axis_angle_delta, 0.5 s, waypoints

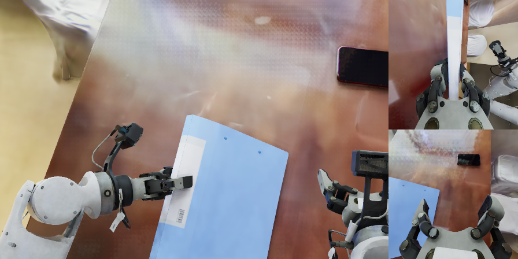R 459 -234 201, 82 14 -56, 17 -99 0, 121. L 387 58 110, 44 -79 -43, -1 -48 88, 20. Camera 201 -13 1015, 31 8 -95, 26 -97 0

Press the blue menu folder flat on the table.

left position: -2.4 0.5 -4.1; rotation: -0.99 0.13 -0.05 8.1; gripper: 0.0
